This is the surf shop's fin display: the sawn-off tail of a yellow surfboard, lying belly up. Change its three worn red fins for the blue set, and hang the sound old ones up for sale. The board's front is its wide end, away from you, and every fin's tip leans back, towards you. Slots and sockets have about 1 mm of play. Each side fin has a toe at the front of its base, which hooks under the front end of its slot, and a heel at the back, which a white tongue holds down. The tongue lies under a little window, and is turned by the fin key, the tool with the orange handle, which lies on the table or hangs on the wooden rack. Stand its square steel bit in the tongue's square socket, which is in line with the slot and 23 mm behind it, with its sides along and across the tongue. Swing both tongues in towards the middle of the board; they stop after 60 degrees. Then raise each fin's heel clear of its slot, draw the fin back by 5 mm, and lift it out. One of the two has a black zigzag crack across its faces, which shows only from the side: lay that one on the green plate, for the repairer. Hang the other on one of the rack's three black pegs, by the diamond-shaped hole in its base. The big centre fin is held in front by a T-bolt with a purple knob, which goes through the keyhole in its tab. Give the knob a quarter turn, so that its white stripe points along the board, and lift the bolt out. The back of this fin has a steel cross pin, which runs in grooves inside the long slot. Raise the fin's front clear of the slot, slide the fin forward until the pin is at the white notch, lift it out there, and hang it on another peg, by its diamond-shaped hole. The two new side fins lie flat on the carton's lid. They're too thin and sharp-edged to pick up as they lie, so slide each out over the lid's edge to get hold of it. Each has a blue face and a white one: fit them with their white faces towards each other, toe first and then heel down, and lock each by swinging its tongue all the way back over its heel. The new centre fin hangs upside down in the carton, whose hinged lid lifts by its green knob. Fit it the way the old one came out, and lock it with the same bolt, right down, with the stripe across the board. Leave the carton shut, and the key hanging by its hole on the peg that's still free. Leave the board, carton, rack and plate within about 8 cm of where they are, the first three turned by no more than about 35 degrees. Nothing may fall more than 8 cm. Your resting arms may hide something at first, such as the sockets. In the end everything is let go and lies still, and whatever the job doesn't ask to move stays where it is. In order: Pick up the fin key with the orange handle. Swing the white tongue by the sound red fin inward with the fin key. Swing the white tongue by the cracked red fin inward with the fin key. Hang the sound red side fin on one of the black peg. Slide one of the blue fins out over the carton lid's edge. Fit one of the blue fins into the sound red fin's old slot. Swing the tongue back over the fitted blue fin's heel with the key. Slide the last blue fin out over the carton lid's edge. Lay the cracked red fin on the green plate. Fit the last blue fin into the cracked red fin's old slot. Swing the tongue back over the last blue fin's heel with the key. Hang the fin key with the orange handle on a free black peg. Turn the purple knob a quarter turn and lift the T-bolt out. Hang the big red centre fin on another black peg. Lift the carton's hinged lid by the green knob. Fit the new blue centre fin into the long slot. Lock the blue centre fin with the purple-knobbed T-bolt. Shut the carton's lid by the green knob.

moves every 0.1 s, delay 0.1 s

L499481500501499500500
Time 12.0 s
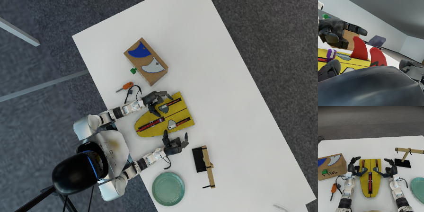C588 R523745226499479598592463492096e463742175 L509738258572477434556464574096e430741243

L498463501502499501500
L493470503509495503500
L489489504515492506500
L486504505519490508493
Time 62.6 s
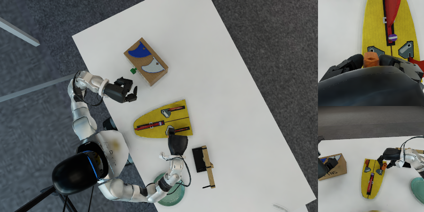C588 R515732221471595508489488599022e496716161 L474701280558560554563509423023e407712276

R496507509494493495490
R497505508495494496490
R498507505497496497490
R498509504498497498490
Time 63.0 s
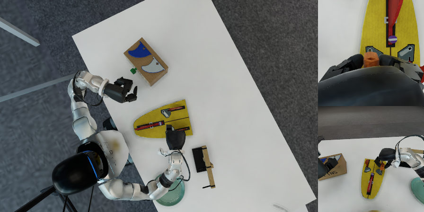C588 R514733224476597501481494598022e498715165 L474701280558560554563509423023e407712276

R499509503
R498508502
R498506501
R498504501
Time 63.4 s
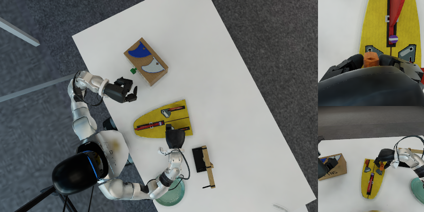C588 R514735225478597500480495598022e498715165 L474701280558560554563509423023e407712276

R498504501
R498504501
R498504501
R498504501
R498504501
R498504501
R499503501
R499502500
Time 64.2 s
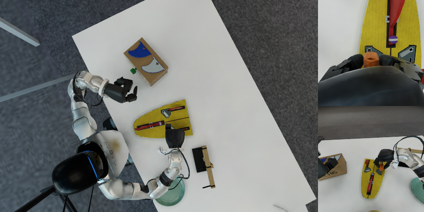C588 R513735225478598499479496598022e498715166 L474701280558560554563509423023e407712276

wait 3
R499504500
R499506500
R499506500
R500506500
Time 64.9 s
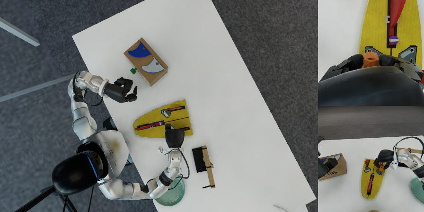C588 R513737225478597499479496598022e497716166 L474701280558560554563509423023e407712276

R500505500
R500505500
R499505500
R499505501
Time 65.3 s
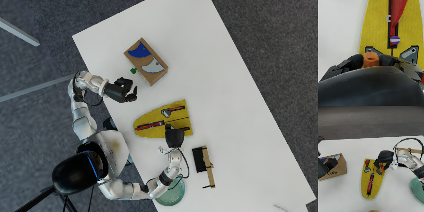C588 R513738225478597499479496598022e497716166 L474701280558560554563509423023e407712276

R499504501
R499503501
hold
hold
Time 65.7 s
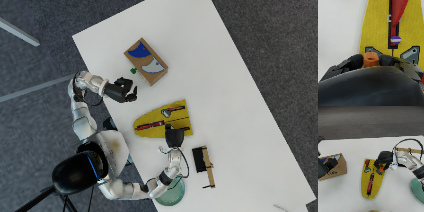C588 R513739225478598499479496598022e497717166 L474701280558560554563509423023e407712276

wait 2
R499500500500500501536
R499500500500500501536
R499500500500500501529
R500500500500500500518
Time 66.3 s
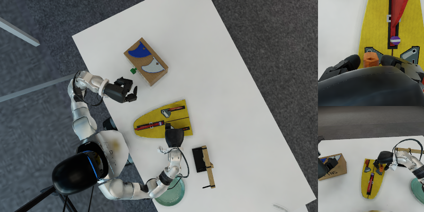C588 R513739225478597499479496598037e497717166 L474701280558560554563509423023e407712276

R500500500500500500512
R500500500500500500509
R500500500500500500507
R500500500500500500506
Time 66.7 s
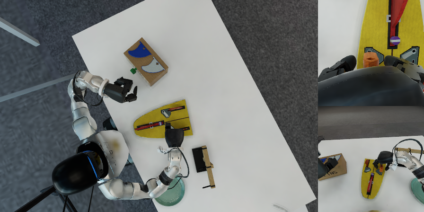C588 R513739225478597499479496598047e497717166 L474701280558560554563509423023e407712276

R500500500500500500505
R503489499500500500505
R505478499500500500505
R507469498
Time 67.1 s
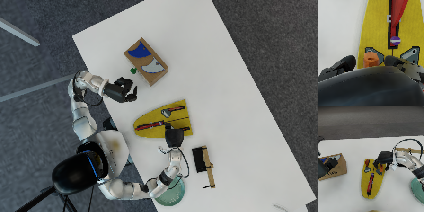C588 R513738225477597498479497598048e497716166 L474701280558560554563509423023e407712276

R510464498500500499500
R514468486497499497493
R517471475494497495493
R516478473494497494500
